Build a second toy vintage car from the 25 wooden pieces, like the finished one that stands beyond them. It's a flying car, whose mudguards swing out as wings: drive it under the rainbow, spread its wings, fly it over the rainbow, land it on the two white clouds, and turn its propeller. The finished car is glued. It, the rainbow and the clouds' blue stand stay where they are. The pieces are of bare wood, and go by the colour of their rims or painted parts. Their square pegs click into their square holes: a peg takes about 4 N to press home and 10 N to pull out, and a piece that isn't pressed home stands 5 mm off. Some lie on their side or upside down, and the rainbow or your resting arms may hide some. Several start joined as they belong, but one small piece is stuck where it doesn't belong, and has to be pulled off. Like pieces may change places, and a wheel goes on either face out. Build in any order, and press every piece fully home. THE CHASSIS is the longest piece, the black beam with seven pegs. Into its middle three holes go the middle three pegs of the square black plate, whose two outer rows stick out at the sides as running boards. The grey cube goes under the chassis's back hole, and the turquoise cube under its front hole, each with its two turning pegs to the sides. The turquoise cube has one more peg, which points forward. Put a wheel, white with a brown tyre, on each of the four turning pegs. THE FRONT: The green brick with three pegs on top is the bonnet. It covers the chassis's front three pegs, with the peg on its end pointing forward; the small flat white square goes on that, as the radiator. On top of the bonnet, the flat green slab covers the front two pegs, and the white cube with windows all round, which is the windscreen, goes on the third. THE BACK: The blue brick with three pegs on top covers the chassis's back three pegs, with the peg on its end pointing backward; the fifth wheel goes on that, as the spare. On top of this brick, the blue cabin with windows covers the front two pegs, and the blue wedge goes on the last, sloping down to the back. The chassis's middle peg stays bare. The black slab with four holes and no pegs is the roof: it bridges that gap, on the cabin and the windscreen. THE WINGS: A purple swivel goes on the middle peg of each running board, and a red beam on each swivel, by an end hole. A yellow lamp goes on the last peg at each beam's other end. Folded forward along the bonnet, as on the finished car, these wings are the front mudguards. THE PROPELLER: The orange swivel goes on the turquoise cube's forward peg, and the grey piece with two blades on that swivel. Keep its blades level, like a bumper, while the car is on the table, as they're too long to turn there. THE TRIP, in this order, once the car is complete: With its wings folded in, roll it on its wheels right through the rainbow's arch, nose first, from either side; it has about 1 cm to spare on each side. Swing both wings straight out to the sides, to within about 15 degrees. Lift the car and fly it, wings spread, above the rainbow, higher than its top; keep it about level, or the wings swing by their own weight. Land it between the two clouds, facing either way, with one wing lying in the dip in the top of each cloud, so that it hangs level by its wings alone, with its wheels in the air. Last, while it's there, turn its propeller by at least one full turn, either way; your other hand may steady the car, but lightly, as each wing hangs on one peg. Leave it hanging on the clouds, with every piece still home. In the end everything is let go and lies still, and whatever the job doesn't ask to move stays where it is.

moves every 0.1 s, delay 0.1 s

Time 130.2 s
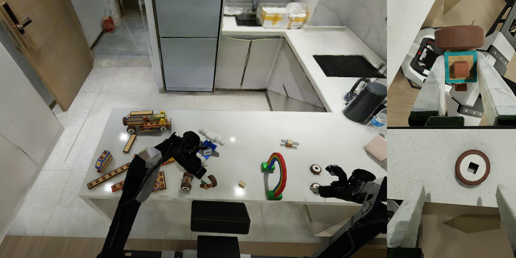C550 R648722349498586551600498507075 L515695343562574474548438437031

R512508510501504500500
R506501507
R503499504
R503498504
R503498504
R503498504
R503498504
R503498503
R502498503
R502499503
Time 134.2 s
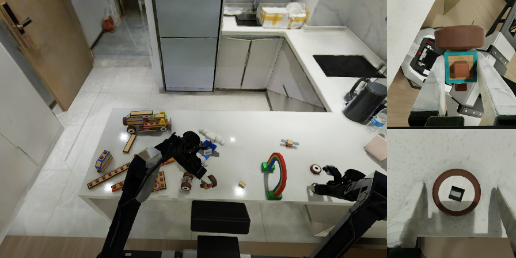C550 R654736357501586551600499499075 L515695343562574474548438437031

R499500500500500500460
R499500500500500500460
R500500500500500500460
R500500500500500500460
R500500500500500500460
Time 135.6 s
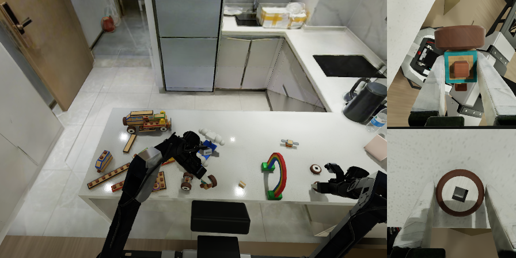C550 R653729356501587550600500499051 L515695343562574474548438437031

R501492501
hold
hold
hold
R494488493500496500490 L498504505498496501490
R488476487501491500490 L496509511495493502490
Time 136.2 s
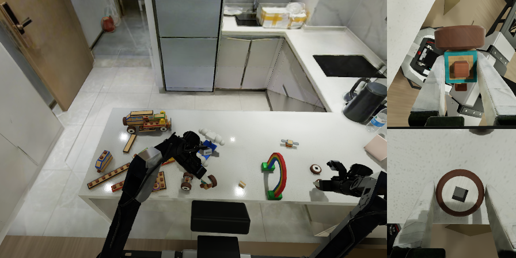C550 R654725357501586551600499499051 L515695343562574474548438437031

R475459482503486499490 L494511513494491503490
R466451477504483498490 L494512512493491503490
R453449475505480498490 L493512512492490503490
R447451476505479498490 L491513514491487504490
R440457479505478499490 L488518514485482506490
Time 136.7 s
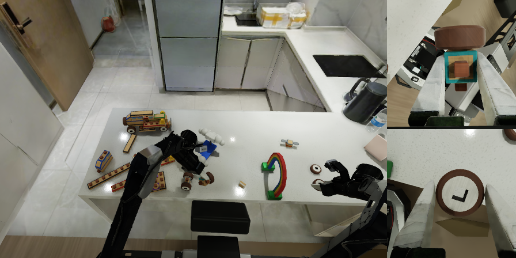C550 R639708348489584553596496526051 L513700349562575476559435452031

R437461481505477499490 L487520514481478507490
R433467483504477500490 L487519511479475507490
R430470485505478500490 L488516506477474507490
R427475489505478500490 L491510501477475507490
R425479490505478500490 L495507498477475507490
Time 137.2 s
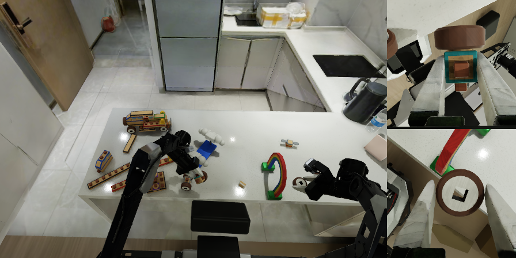C550 R604688340468580551577490563051 L507708355562575476578439511031

R424485492505478500490 L500502494476476507490
R423488494505479501490 L504498492476476507490
R422491496505479501490 L509493491477476507490
R422494498506479501490 L514489489479477506490
R421498500505480502490 L518486488483481505490
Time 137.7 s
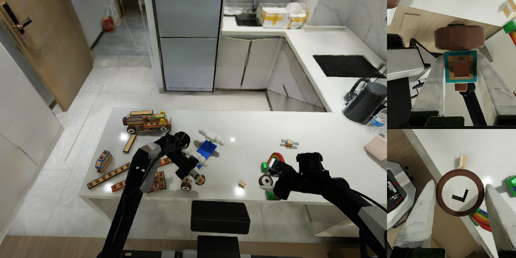C550 R567682338451576543552485584051 L508709353562574474566469568031

R421501502504481502490 L519484489486485503490
R423503503504482502490 L516487492490489502490
R424505504504483502490 L513488494493492501490
R435508505503486502490 L508492497497497500490
R444511507502489502490 L504495499
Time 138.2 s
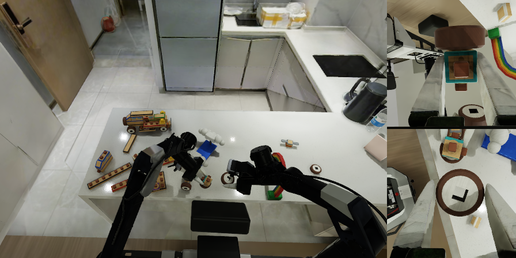C550 R533683340439572533527481594051 L514704349564572473548490587031

R466516507501494501490 L502498499
R482520507 L501499498
R495514504 L501499498
R499506501 L501499498
L501500498
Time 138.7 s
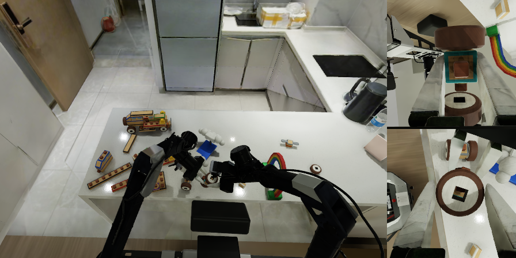C550 R518690344435571527518480596051 L515702349564572474548489587031

L501500498
L501499498
L501499498
L501500498
L501500498
L501500498
L501499498
L501499498
L501500498
L501500498
L501500498
L501500498
L501499498
L501500498
hold
L501500498
L501499498
L501500498
L501500498
L501500498
L501500498
L501499498
R500503502501495499490
R500507504502491499490
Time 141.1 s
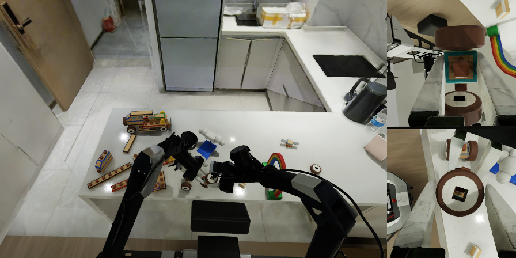C550 R518690344435571527518480596051 L515702349564572474548489587031

R501508506501495499490
R501508504
R500503501
hold
hold
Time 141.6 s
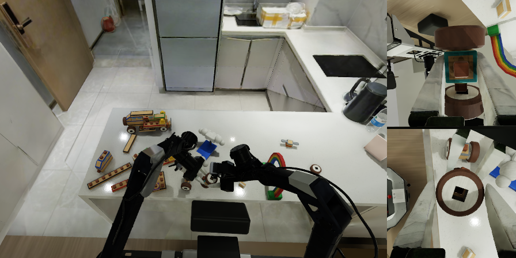C550 R518692345433571524510477597051 L515702348564572473549489587031

hold
R498501500499500500490
R497501498498500499490
R497503498
R498503499
R498503500
R498502501
R497502501
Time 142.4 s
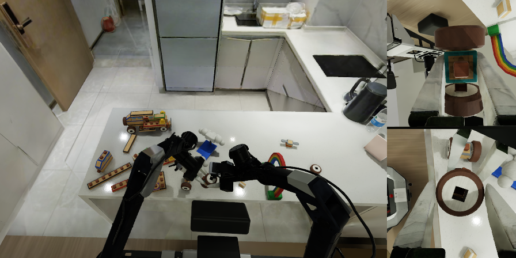C550 R517693345434572523510478597051 L515702348564572473549489587031

R497502502
R497502502
R498502501
R499500500
R500498498
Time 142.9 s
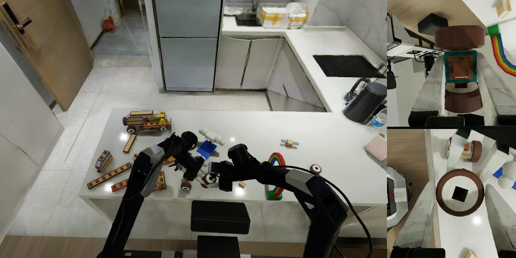C550 R517694345434572522510479597051 L515702348564572473549489587031

R500498498
R500498499
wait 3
R501507499500499499490 L502497500501500499490
R502514499499498497490 L503493499501500498490
R504521498497498495490 L506486498502501496490
R506528497495499494490 L508479498502501494490
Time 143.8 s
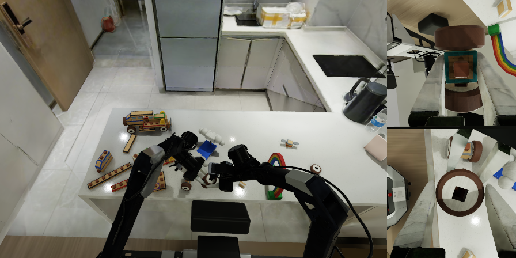C550 R517694345434572522508478597051 L515702348564572473549489587031

R507530495494500493490 L510475498503501492490
R509533494493501492490 L511472497503502491490
R509532494493501492490 L511472497503502491490
R509531493493501492490 L511472497503502491490
R505521495495500495490 L507482498502501494490
R502510498497500497490 L503492499501501497490
R500503499499500499490 L501497499500500499490
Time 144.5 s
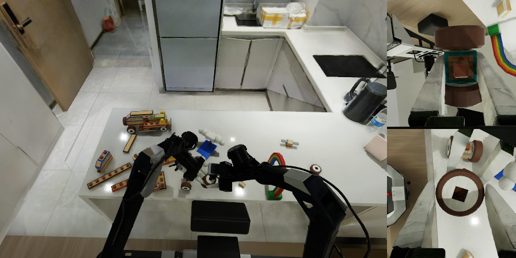C550 R517695345434572522507477597051 L515702348564572473549489587031

R498497500501499501490 L499503500499499501490
R499498501 L499502500
hold
hold
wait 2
R499500500500500500520
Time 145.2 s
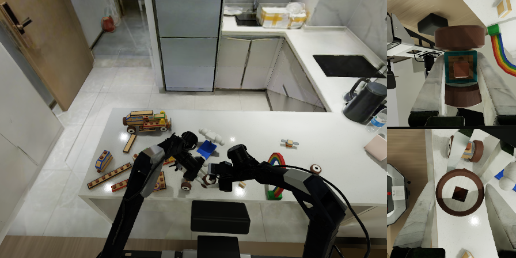C550 R517695345434572521507478597051 L515702348564572473548489587031

R499500500500500500520
R500500500500500500516
hold
hold
hold
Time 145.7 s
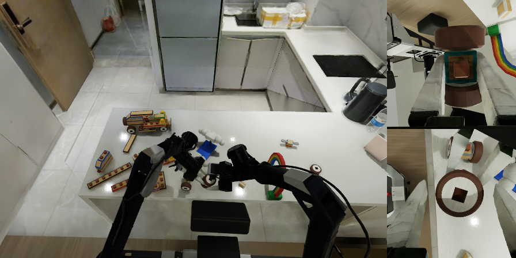C550 R516695345434572521507477597069 L515702348564572473548489587031

hold
R506495498
R512488497
R516483497
R517481498
R517483500500504501500
R517484503499506501500
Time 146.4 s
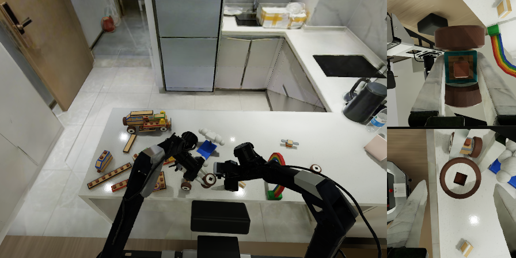C550 R522689343434572521507477597069 L515702348564572473548489587031

R518486506499508502500
R518488508498509502500
R519489510498510503500
R519490510498511503500
R519490511499511503500
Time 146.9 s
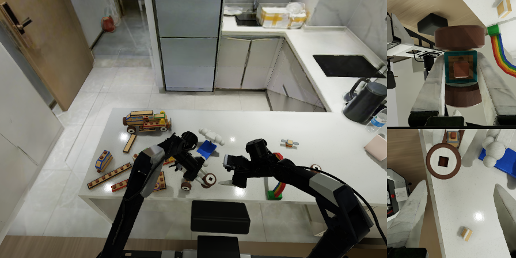C550 R529683346435570528519480596069 L515702348564572473548489587031

R518490511499511502500
R518490511498511502500
R518490511498511503500
R519489511499511503500 L500504502506504505490
R519489511499511503500 L501508504511508511490
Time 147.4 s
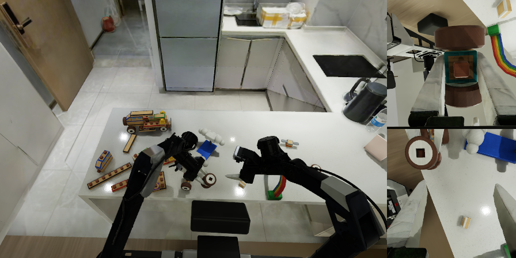C550 R539679351437568538539485591069 L515703348563573474549488586031

R519488512499512503500 L504511504517512517490
R519489512499512502500 L506515505522515521490
R524485515498515503500 L507516505524517523490
R530482518497518505500 L507516505524518523490
R535478521498521506500 L507517505524518524490
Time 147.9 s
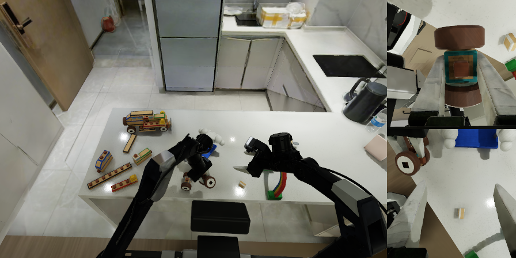C550 R549673357443566549560491580069 L515710353530595496573480565031

R537477522498523506500 L506517505524517524490
R531480518498518504500 L507517504524517524490
R524485514499513503500 L507518504524517524490
R513492508499507502500 L506525502520514520490
R505498503499503500500 L504531500515511517490
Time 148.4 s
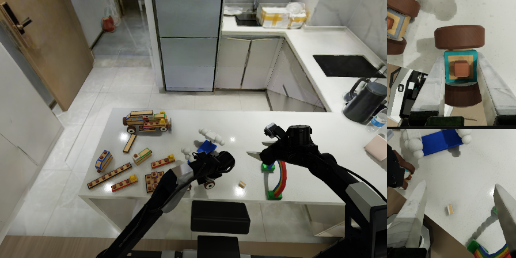C550 R562664365454563562580499560069 L517716357496594535593490536031

L500533498507506510490
L499532498501502503490
L497519499
L497507500
L499502501
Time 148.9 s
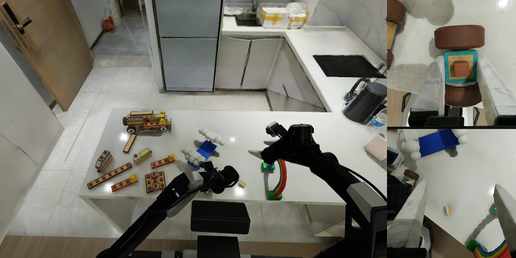C550 R563664366456564563582500558069 L518729357488587548597499525031

L498502501
L498501501
L498501501
L498501501
L498501501
L498501501
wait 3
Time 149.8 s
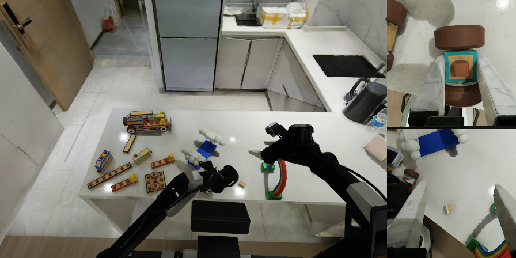C550 R564664366456564563582500557069 L518729357488587548597499525031

hold
L500500499500500501540
L500500499500500500540
L500501500500500500540
L500500500500500500530
L501500500500500500515
L501500500500500500506
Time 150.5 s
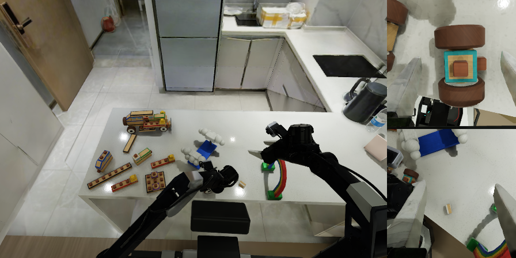C550 R564664366456564563582500557069 L518729357488587548597500525083

hold
hold
hold
L502488492
L503475486
L484469487497498501500
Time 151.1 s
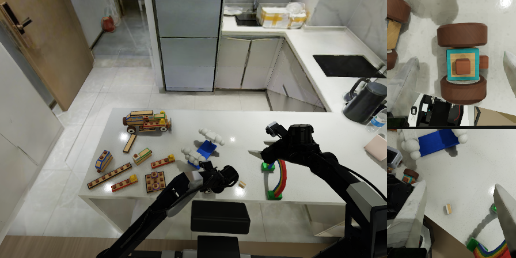C550 R564664366456564563582500557069 L517728356486587547597501526086

L464467492495497501500
L439478501491494502500
L427489506489492503500
L423495508489492502500
L424497506489492501500
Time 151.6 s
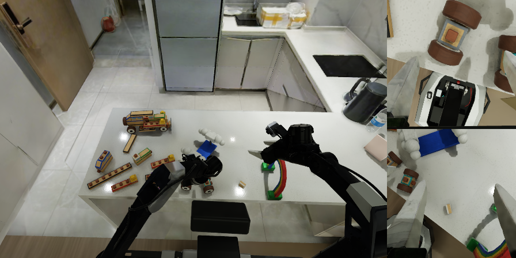C550 R564664366456564563582500557069 L495717355481592534595508531086

L424497506490492499500
L425497507491492498500
L426499507492491497500
L426501507492491496500
L426502507493492494500
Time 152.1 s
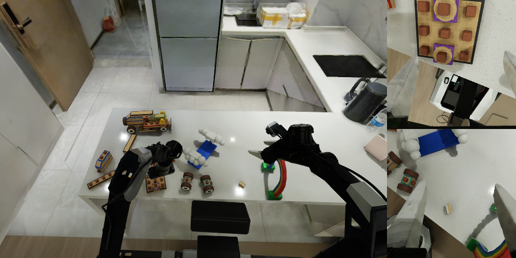C550 R564664366456564563582500557069 L458717360479597515591513539086

L425503507494492494500
L426504507495491494500
L427506507496491493500
L428508507496491493500
L429509506497491493500
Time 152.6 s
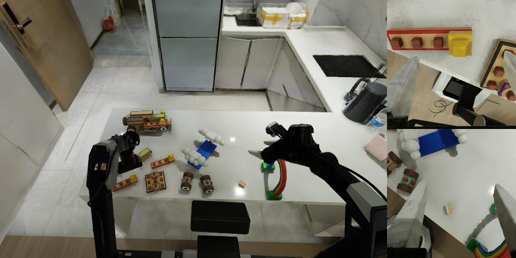C550 R564664366456564563582500557069 L423719364490599503588508548086

L439509506499493494500
L447508506500494495500
L462506505500495496500
L472506504500496497500
L486503503
